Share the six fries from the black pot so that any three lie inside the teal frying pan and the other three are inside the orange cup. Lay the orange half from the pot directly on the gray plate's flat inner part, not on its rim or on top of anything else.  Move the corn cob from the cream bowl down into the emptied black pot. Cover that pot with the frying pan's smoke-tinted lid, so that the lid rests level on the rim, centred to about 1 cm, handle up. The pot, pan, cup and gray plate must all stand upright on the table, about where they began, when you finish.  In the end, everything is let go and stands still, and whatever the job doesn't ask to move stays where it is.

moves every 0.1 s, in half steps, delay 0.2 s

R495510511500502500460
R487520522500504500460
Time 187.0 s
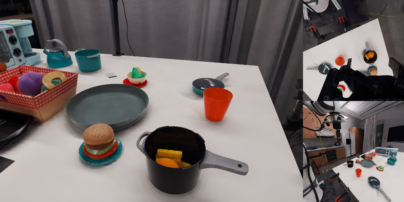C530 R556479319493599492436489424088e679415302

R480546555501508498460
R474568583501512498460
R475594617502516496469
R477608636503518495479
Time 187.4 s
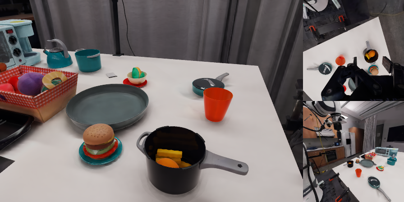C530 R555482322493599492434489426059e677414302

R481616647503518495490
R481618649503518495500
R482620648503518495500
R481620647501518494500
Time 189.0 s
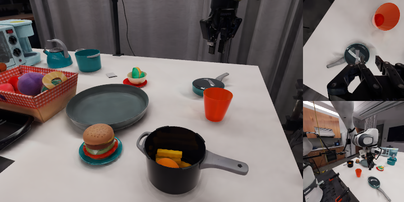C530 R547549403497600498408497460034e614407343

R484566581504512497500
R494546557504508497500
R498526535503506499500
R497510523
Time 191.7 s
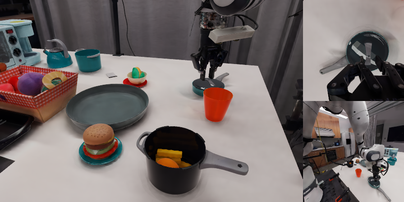C530 R547575415501600500407501464034e598422361

R506504487499494502500
R505500489499494502500
R505498489499494502500
R505498489499494502500
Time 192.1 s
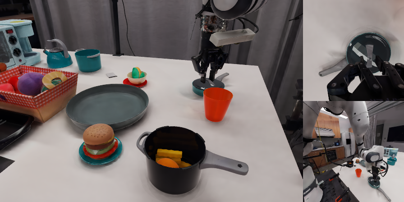C530 R547577415501600500407501464034e597423362

R505498489499494502500
R503498490499496502466
R504498491499498502466
R505498489499498502469
R506500492499500502479
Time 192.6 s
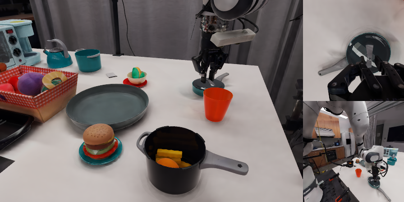C530 R547577414500600500408500461026e597423362

R503500495497500501488
R502500496498502499488
R499500497498502499488
hold
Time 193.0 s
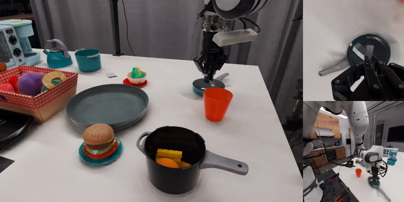C530 R548577414500600500408500460012e598422362

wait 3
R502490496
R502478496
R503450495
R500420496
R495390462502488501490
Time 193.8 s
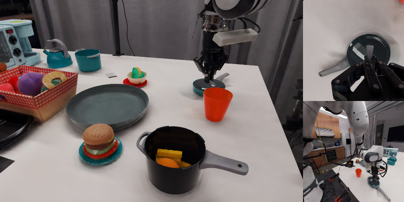C530 R548576413500600499408500461012e598421361

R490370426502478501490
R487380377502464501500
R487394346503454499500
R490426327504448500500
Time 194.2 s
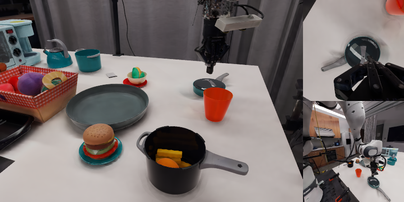C530 R546565407499600498410499456000e604415354

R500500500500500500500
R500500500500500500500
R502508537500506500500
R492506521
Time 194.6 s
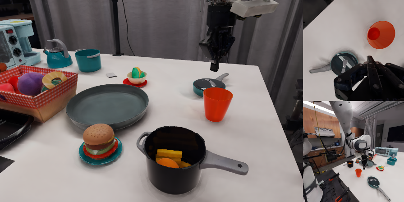C530 R543556388499600497418498443000e610408342

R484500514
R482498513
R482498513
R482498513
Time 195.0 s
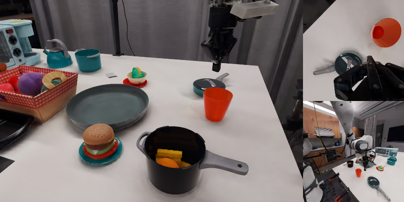C530 R545557390500600497417498445000e610408344

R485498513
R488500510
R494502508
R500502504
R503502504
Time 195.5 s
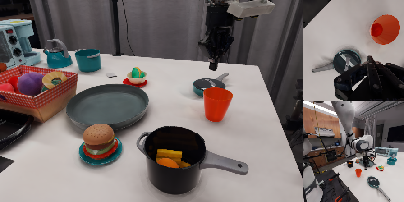C530 R543557391499600497417497444000e609408344

R504500502
hold
hold
hold
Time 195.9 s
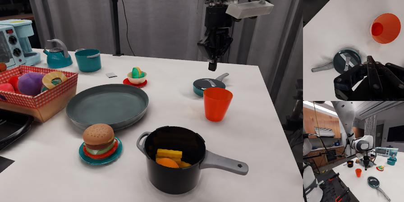C530 R543557392499600497417498444000e609409345

R502504514500504500534
R501512530503508499534
R505530563503516499531
R507548589503524499521
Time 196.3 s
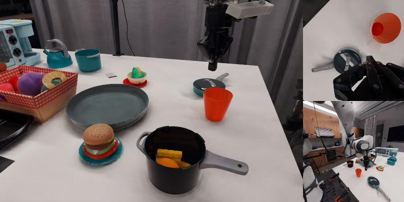C530 R543557392499600497417498444008e608409345

R512562602504530497511
R514570607505532498500
R510570588504528500500
R505568567504522500500
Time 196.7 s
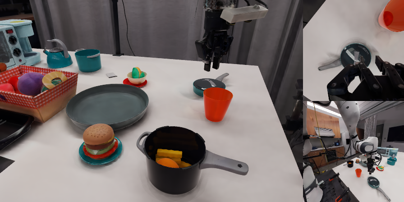C530 R546562403500600498412499452034e605412350

R498562539504516502500
R492556521503512504500
R493546510503510504500
R494536504503508504500
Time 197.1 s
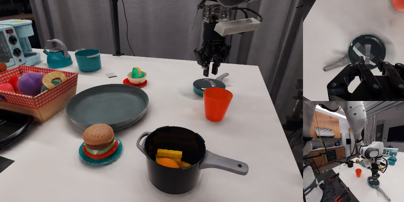C530 R548571413502600499409501459034e600418357

R497526501503508504500
R497520501503508504500
R496514500503508504500
R495510502501508503500
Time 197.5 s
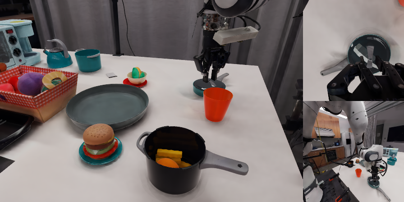C530 R549576413502600499409502459034e597422360

R495506502500508504500
R495504502502508505500
R495504502502508505500
R493504501502508505500
